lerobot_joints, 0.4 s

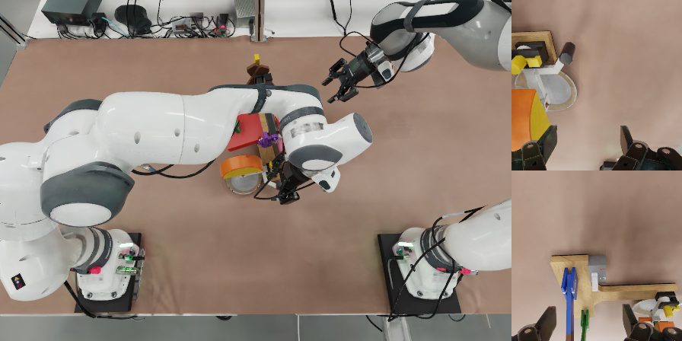R joints 9 17 7 -118 50 128 60, 531 -230 175, -13 63 -77, -98 -20 0, 70. L joints -60 38 -20 -80 13 87 -1, 172 -22 183, -9 49 -87, -98 -19 -1, 69. Camera -53 19 934, 35 1 -94, 0 -100 -1
{"right_j1.pos": 9.4, "right_j2.pos": 17.4, "right_j3.pos": 6.7, "right_j4.pos": -118.2, "right_j5.pos": 50.5, "right_j6.pos": 128.0, "right_j7.pos": 60.3, "right_grip.pos": 82, "left_j1.pos": -60.5, "left_j2.pos": 38.2, "left_j3.pos": -19.9, "left_j4.pos": -79.6, "left_j5.pos": 12.6, "left_j6.pos": 86.7, "left_j7.pos": -0.6, "left_grip.pos": 81}

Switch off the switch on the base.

{"right_j1.pos": 9.4, "right_j2.pos": 17.6, "right_j3.pos": 6.7, "right_j4.pos": -118.1, "right_j5.pos": 50.5, "right_j6.pos": 128.0, "right_j7.pos": 60.3, "right_grip.pos": 82, "left_j1.pos": -54.3, "left_j2.pos": 14.5, "left_j3.pos": -21.1, "left_j4.pos": -106.1, "left_j5.pos": 7.8, "left_j6.pos": 91.6, "left_j7.pos": 2.3, "left_grip.pos": 81}
